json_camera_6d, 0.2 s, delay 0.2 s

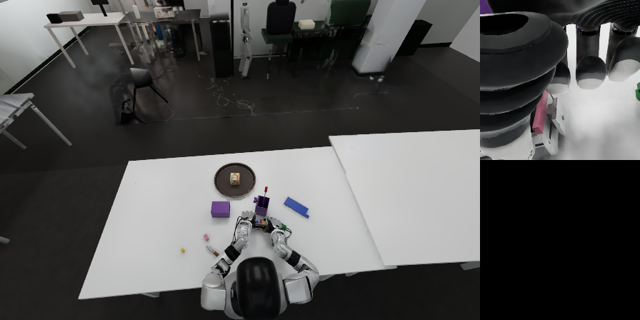R 133 358 1054, -48 49 73, -16 76 -62, 39, tips -9 -76 133, -9 -128 132, 4 -79 86, 19 -84 84, 33 -87 74. L 74 329 1035, 27 62 74, 11 -78 61, 19, tips -10 81 133, -13 112 133, -1 79 85, 14 83 83, 28 83 77. Camera 1062, -2 -64 -77
{"right": {"position": [0.133, 0.358, 1.054], "rotation": [0.864, 0.417, 0.282, -0.165, 0.763, -0.625], "gripper": 0.039, "thumb": [-0.009, -0.076, 0.133], "index": [-0.009, -0.128, 0.132], "middle": [0.004, -0.079, 0.086], "ring": [0.019, -0.084, 0.084], "little": [0.033, -0.087, 0.074]}, "left": {"position": [0.074, 0.329, 1.035], "rotation": [-0.957, 0.085, 0.277, 0.109, -0.782, 0.614], "gripper": 0.019, "thumb": [-0.010, 0.081, 0.133], "index": [-0.013, 0.112, 0.133], "middle": [-0.001, 0.079, 0.085], "ring": [0.014, 0.083, 0.083], "little": [0.028, 0.083, 0.077]}}

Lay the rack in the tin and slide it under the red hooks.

{"right": {"position": [0.132, 0.360, 1.054], "rotation": [0.862, 0.421, 0.280, -0.165, 0.758, -0.631], "gripper": 0.000, "thumb": [-0.009, -0.075, 0.133], "index": [-0.009, -0.127, 0.132], "middle": [0.004, -0.079, 0.086], "ring": [0.019, -0.084, 0.084], "little": [0.033, -0.087, 0.074]}, "left": {"position": [0.066, 0.329, 1.032], "rotation": [-0.908, 0.156, 0.389, 0.140, -0.762, 0.632], "gripper": 0.000, "thumb": [-0.010, 0.081, 0.133], "index": [-0.013, 0.112, 0.133], "middle": [-0.001, 0.079, 0.085], "ring": [0.014, 0.083, 0.083], "little": [0.028, 0.083, 0.077]}}
